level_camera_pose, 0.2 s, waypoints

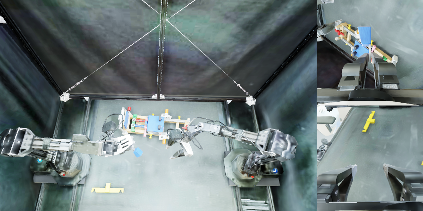R 86 1066 258, -68 61 -40, -32 25 92, 49. L -99 997 269, 45 84 30, -81 53 -26, 3. Camera 1236, 3 90 44, 100 -3 0
R522766315432561460468525592049 L475749317545584530419553474003

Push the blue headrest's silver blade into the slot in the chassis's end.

R517766315430561462479534592050 L480756317546582533421555472000
